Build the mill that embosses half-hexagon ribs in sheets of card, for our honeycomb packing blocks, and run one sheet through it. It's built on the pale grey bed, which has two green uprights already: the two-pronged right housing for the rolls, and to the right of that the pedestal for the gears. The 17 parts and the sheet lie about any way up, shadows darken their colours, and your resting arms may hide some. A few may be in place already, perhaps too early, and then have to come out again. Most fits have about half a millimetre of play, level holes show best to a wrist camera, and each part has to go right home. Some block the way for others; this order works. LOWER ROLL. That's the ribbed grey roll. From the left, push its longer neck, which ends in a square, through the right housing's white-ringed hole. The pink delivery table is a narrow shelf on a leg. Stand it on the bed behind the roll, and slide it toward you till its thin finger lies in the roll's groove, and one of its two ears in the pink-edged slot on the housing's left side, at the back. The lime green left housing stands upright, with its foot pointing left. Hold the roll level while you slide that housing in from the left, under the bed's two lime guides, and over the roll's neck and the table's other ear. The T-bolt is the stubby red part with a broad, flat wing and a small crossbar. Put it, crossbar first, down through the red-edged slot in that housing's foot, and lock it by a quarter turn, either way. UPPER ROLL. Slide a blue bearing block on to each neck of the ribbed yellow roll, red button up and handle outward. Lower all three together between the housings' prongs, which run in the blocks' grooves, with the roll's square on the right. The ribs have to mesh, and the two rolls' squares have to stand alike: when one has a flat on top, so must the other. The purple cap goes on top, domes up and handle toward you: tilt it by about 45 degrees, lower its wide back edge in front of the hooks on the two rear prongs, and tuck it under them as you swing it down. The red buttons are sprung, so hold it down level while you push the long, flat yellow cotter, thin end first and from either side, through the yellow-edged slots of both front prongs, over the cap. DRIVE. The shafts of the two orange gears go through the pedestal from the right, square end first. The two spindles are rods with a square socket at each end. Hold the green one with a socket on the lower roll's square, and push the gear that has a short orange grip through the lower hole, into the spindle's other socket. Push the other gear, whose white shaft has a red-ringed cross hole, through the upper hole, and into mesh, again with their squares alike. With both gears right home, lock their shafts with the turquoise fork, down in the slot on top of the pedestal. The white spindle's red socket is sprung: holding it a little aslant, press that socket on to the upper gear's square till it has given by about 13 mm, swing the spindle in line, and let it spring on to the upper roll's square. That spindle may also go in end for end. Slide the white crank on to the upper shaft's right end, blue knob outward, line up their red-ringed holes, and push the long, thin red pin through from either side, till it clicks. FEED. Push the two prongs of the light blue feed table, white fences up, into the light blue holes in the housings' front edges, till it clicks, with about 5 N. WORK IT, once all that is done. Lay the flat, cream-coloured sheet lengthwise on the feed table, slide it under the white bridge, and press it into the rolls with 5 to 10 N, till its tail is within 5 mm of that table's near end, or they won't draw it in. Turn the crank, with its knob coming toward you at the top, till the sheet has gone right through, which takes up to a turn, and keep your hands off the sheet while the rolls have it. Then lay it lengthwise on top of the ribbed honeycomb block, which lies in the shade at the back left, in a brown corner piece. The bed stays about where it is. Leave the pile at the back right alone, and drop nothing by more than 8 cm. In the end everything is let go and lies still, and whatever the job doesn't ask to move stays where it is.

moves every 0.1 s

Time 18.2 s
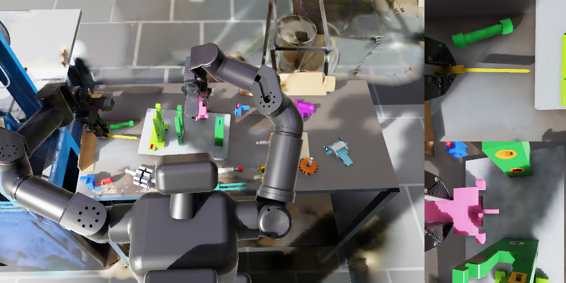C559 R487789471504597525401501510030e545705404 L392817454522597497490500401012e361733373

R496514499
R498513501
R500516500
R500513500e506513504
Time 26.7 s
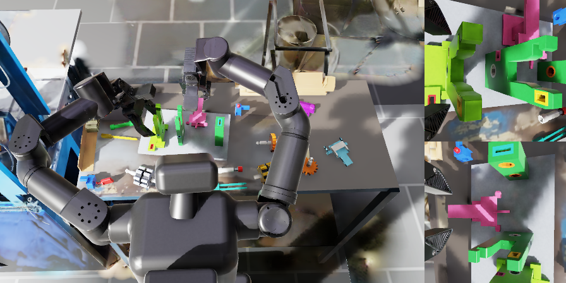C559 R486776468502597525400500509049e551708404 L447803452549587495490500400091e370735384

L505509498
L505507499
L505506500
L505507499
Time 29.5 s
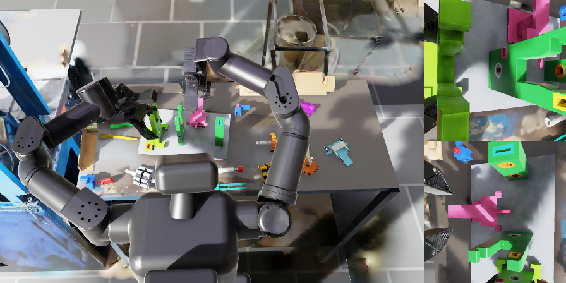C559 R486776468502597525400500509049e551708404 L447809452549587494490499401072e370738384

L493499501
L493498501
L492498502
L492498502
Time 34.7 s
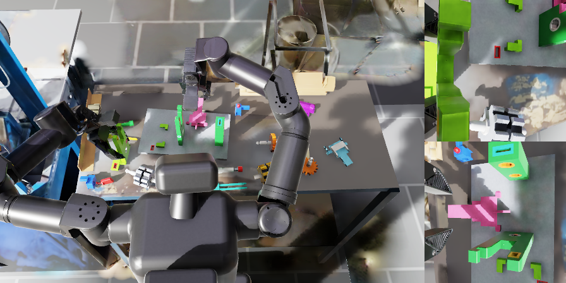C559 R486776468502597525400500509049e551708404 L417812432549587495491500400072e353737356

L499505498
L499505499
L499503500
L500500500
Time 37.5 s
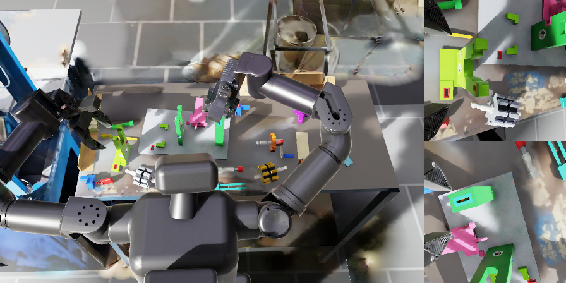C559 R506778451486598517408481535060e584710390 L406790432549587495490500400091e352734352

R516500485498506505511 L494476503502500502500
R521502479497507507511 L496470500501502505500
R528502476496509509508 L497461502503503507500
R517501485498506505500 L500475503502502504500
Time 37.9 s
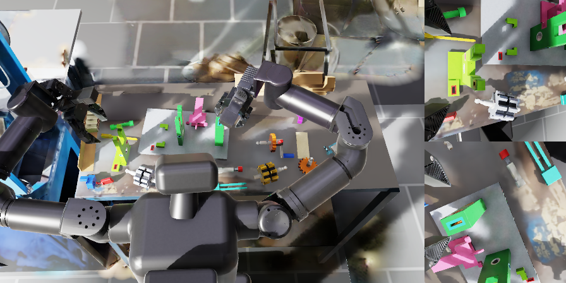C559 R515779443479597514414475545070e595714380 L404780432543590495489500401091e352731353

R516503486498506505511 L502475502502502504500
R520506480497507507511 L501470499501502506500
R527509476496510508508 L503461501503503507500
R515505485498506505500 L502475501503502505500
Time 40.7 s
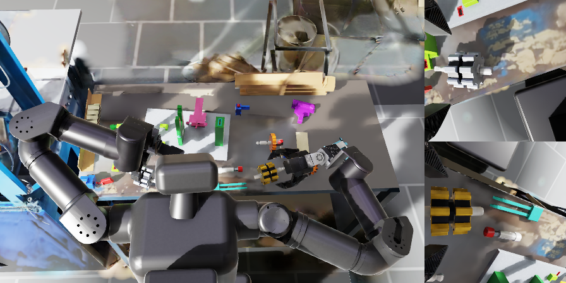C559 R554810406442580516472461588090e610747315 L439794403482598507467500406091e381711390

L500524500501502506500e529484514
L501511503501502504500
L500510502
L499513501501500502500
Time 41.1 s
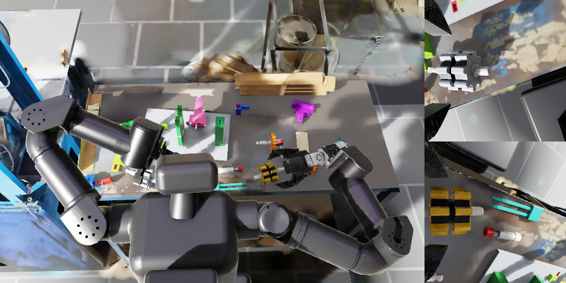C559 R554810406442580516471462588090e610747315 L439800403477597509465500406091e388708393

L498516499e510503507
L499513500
L499510499
L500508499499501501500
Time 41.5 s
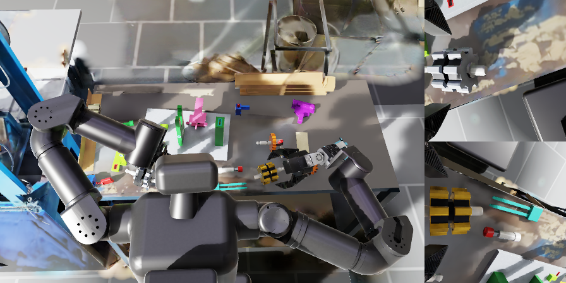C559 R554810406442580516471461588090e610747316 L438805403476597509465500406091e390710395

L499507499e507492501
L499507500e506489499
L498505504
L498505502
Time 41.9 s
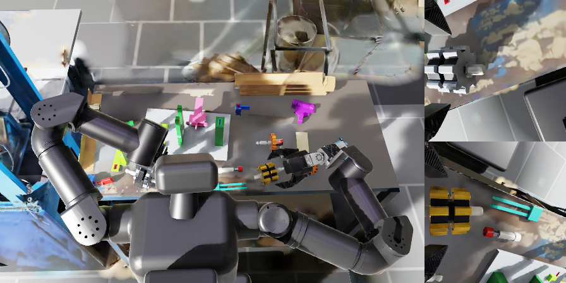C559 R554810406442580516471461588090e610747316 L437808404475597509464499407091e392708395

L499504500e504493499
L500502499e504493499
L500499502
hold
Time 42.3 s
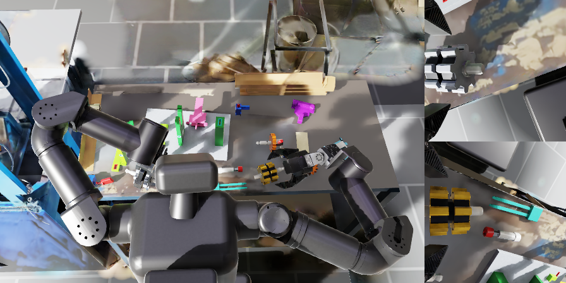C559 R554810406442580516471461588090e610747316 L437809403475597509464499407091e392706395

hold
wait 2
R498502500 L499503501
R496505501 L498506501
R493509501 L498512501500499500500
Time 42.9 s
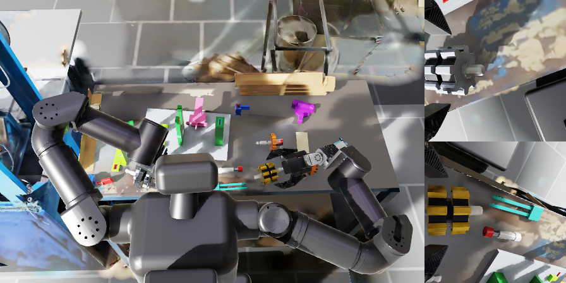C559 R553811407442580516471461588090e610747316 L437810404475596509464500407091e392707395

R492511501 L498514501e504496500
R494508499 L497511499e506488498
R496507500 L496506503
R496506501 L497506503
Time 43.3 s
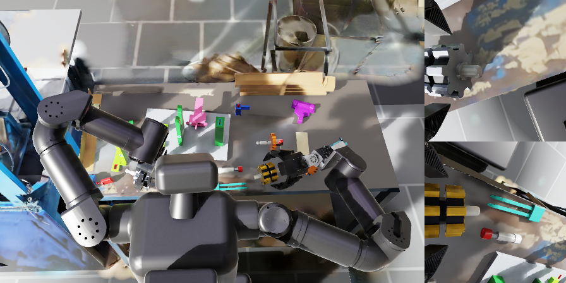C559 R550815407442580516471461588090e611747318 L436814405475596509465500406091e394705395

R496507501 L498508500e505492498
R496506501 L499508499e507489498
R496506500 L496505503
R496506500 L497506502
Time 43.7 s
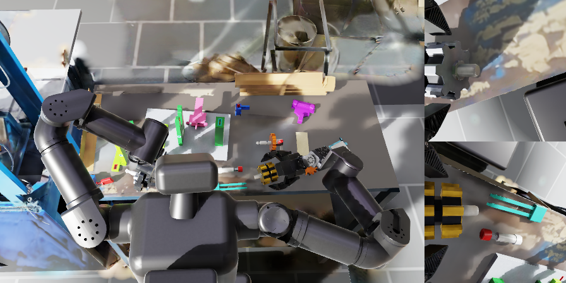C559 R548817408442580516471461588090e611746320 L435817405475596509465499406091e396703395

R497505500 L499506501
R499502500499500500470 L500504499500500499469e504494499
R500501500500500500470 L500502499500500499469e504492498
R501500500500500500475 L498499502501500500475
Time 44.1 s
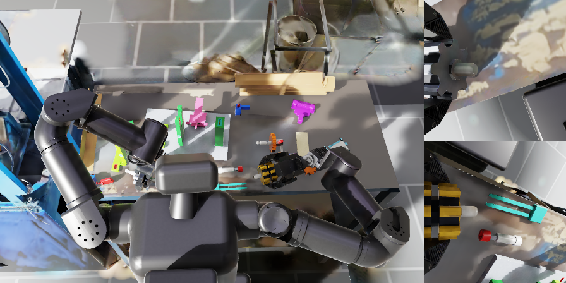C559 R548818408442580516471462588074e611746320 L435818405476597509465500406074e397702395

R501500500500501500487 L500499501500500500486
R501500500500501500486 L501499500500500500486
R501500500500500500486 L500500500500500500486
hold
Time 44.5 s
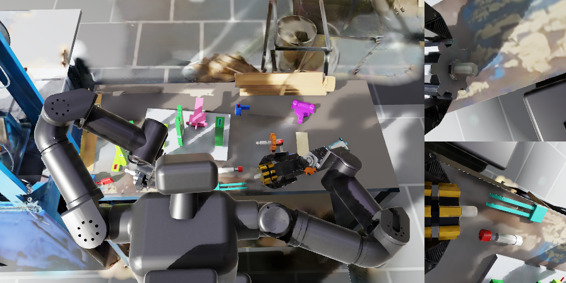C559 R548818408442580516472461588074e611746320 L435818405476597509465500406074e397702395

hold
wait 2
L500490501
L500481501
L503479508501507499490
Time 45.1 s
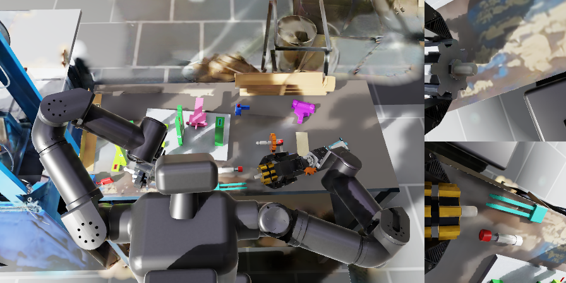C559 R548818408442580516471461588074e611746320 L436814405476597509463499407074e396698392

L504481512501514498490
L500485510501517499490
L498488509501517499490
L498490509500518499490
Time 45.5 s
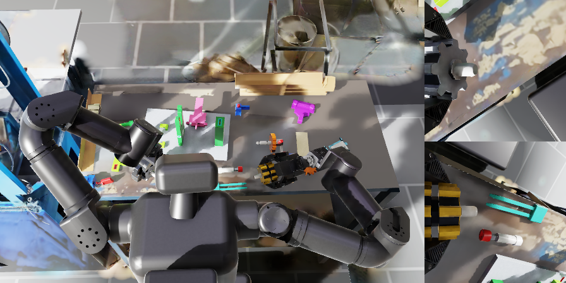C559 R548818408442580516471462588074e611746320 L438809409482597514440501420074e391691385

L498491510500518499490
L498491510500517499490
L499491510500517499490
L500491512500518498490
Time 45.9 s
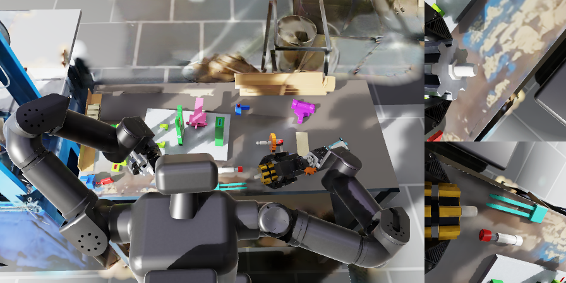C559 R548818408442580516471462588074e611746320 L438806413488598518420501440074e386687377

L500492512500518498490
L499492513500517498490
L500492513500517498490e484506490
R500491500 L501492513500517498490e485509493
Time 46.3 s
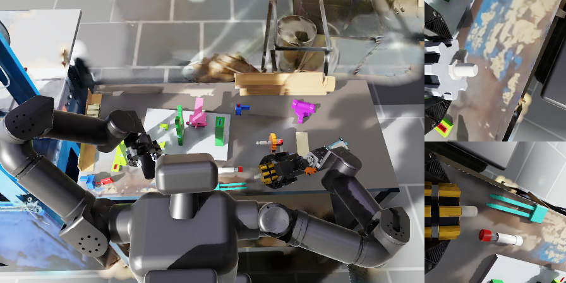C559 R548818408442580516471462588074e611746320 L439803417496598520407503464074e381687372

R500481500 L502493512500517498490
R485475502501503500490 L501494512500516498490
R472476505501505500490 L502495512500515498490
R471481502501503501490 L502496509500511498490
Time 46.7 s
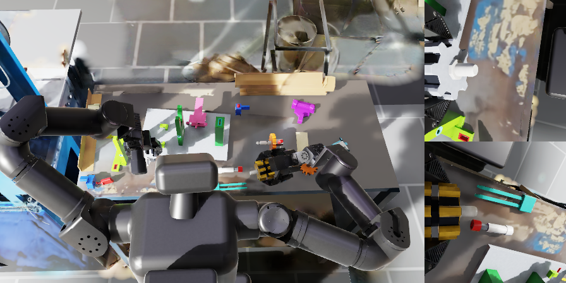C559 R543810408444581518475463590074e611746319 L439800421502598520401505487074e379689371

R470489503502502501490 L502498507500510498490
R465495504501503501490 L503498507500511498490
R459497502500502501490 L503498508500511498490
R472498500 L503498506500507499490
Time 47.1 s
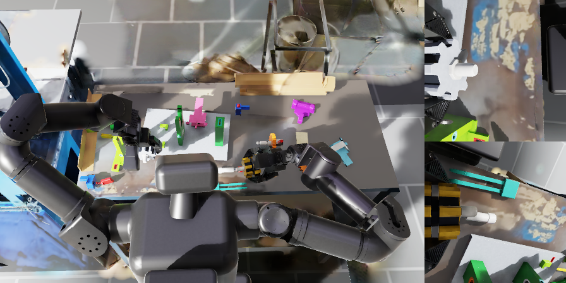C559 R531809410444580521480463591074e612744325 L440799424507598519400506502074e378690372

R472497500501501500490 L503499505499508499490
R467498503501504500490 L503499506499511499490e499508507
R458497500501502500490 L503499509500512499490e499509508
R472498499 L503500505500507498490
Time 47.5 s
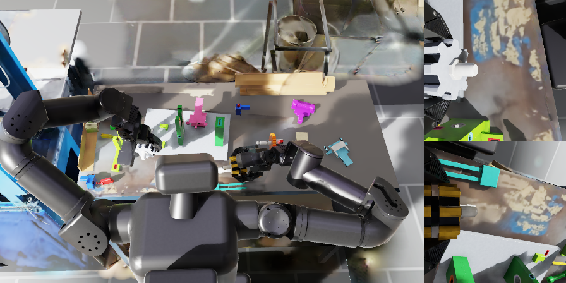C559 R519809412445580524485462591074e613740337 L441798426510598518402507516074e379692375

R473498499500500500490 L503500505499507498490
R468498503500503500490 L503499506499510498490
R461497501501502499490 L504499508500512499490
R474498501 L503500504500508499490
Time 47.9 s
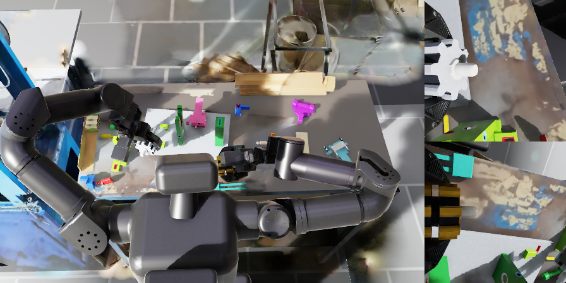C559 R507809413446580526489463592074e611731355 L441798429514598516405508530074e380693377

R475498501502500500490 L503501505499508499490
R468499503501503500490 L503501506499510499490
R462499502500503499490e467469560 L504500508499512499490
R474498502e476479538 L504501504499508499490
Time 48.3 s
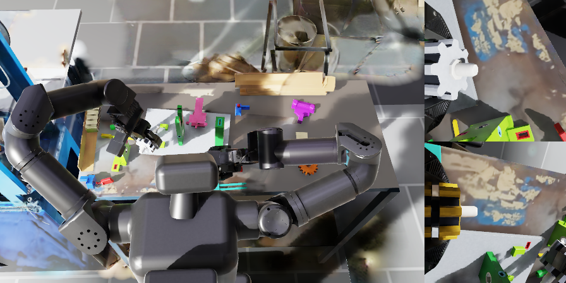C559 R495809413448580528494463593074e602722374 L442798431516598513410509543074e382694380

R476498504502501499490 L504501505500507499490
R469498505501503500490 L503501505499511498490
R461499502501502500490 L504501507499512498490
R474499502 L504502505500507499490
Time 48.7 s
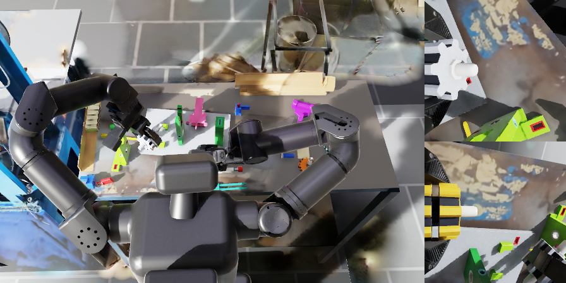C559 R483808415449580532498462592074e589718388 L442798434519598510417511555074e383696383

R474500501500501500490 L504502504499508499490
R469500504500504500490 L504502505499511499490
R461499504501503501490 L505502507499512498490e501513510
R474499502 L504502503499508498490e499511507
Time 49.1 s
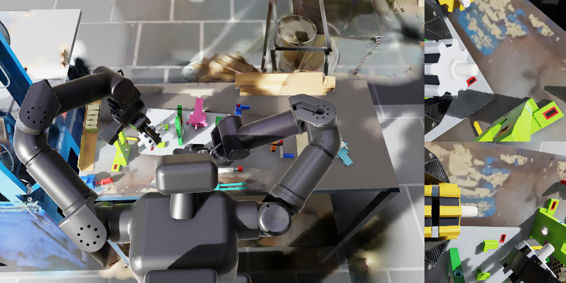C559 R472809416451580534502462592074e576717398 L443798436521597507426511567074e385698386

R474499501500502500490 L505503503499507498490
R468499503500504500490 L503503504499510499490
R460498503501503501490 L504503506499512498490
R475499502 L504503503499508499490
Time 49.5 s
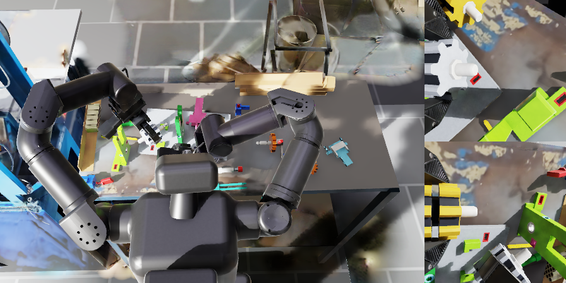C559 R460809418452580536506462592074e563718404 L444799439523597503436513576074e386701388

R483508501500502500490 L504504504499510499490
R485518502500503500490 L505504507499517498490
R489520498 L506506508499519498490
R497518498 L506507508499519498490
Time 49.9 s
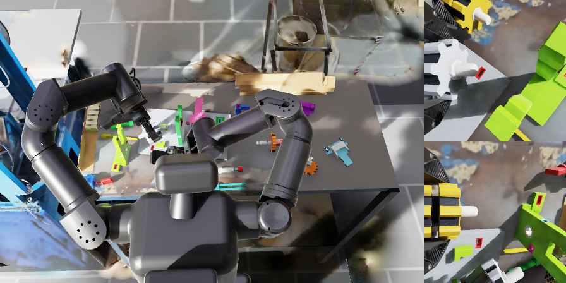C559 R455815418453580537508462592074e557721407 L445800443525597497456514589074e388703391

R500509500 L505507508499519498490
R500503499 L504508508498519498490
L503508508498519498490
L503509508499518498490
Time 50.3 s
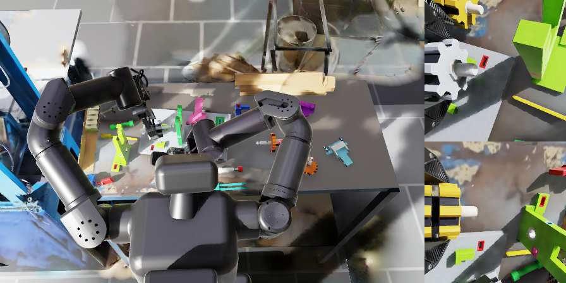C559 R456816418453580537508462592074e557723407 L446802447526596489483516597074e391705393

L503510507499518499490
L502510507499519499490
L502512506499514499490e504515508
L501514504499507499490e503515507
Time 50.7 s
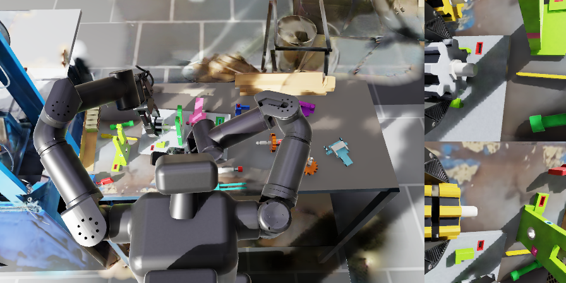C559 R455816418453580538509462592074e557723407 L447806451524596484505515599074e393708396

L504513501498505499490
L502510501499504500490
L501507500
L500507499
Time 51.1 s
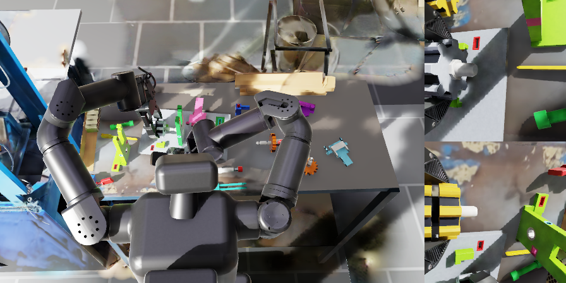C559 R455816418453580537509462592074e557723407 L447809451524596482509516598074e394711398

L500508499
L501509499
L501508499
L501505499
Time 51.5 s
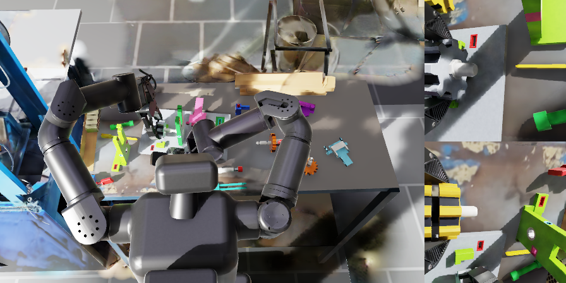C559 R455816418453580537509462592074e557723407 L447811451524595482509516598074e394712398

L500503499
hold
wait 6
R499502500
R499503501
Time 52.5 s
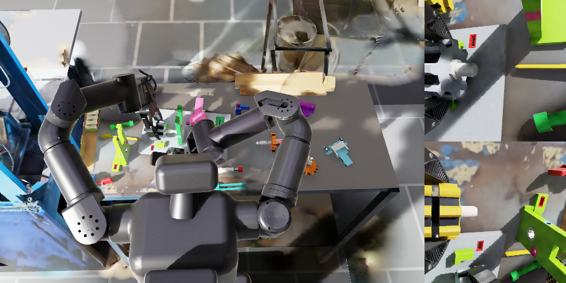C559 R455816418453580537509462592074e556723407 L447812451524595482509517598074e394713398

R499504501
R500504501
R500504500
R500504501
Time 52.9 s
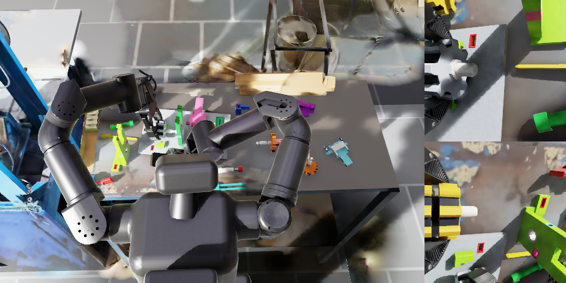C559 R455818418453580537508462592074e556724407 L448812451524595482509517598074e394713398

R500503501
hold
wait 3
L500501500
L499502500499500500490
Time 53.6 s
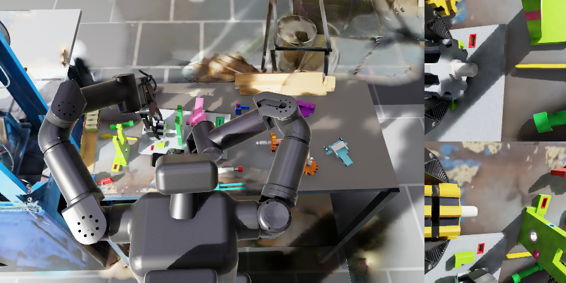C559 R455818418453580537509462592074e556724407 L447812451524595482509516598074e394713398

L500502500501500500490
L503501500503500500490
L505500499504500500490
L505498500505500499490
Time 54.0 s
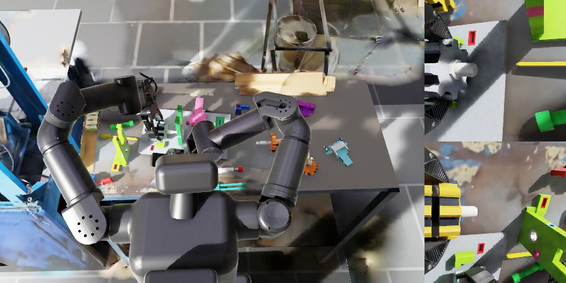C559 R455818418453580537509462592074e556724407 L448813451524596486509512599074e393713398

L505497500505500499490
L505497500505500500490
L507497501507500499490
L509498501508500499490
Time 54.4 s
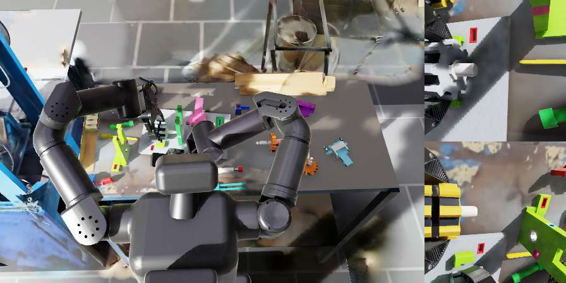C559 R455818418453580537509462592074e556724407 L449814452524597494509504600074e391711396

L512498500505500499490
L515496499
L516496499
L514498499
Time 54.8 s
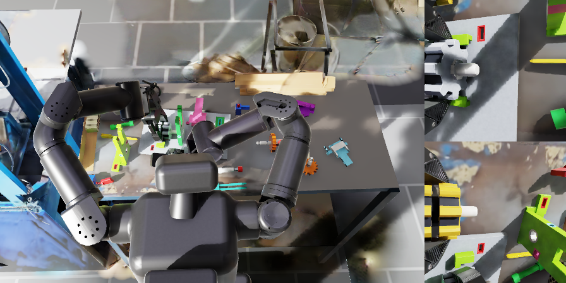C559 R455818418453580537509462592074e556724407 L453813451525597497509501600074e392711397

L514498499
L513498499
L508500499
L508499499
